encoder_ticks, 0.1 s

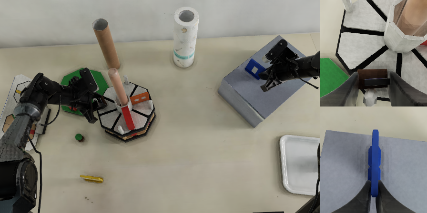R joints -13 115 -92 31 59 -71, 468 -331 150, 38 33 -87, 67 -74 1, 6. L joints 3 110 -76 -38 55 91, 413 218 125, 23 -48 -85, -91 -42 -1, 34. Camera 70 22 865, 39 0 -92, -5 -100 -2
1895,3360,1003,2399,2714,1242,6,2083,3298,1181,1614,2671,3080,34

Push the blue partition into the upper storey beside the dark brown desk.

1895,3369,1009,2400,2703,1234,0,2074,3296,1194,1604,2666,3072,0
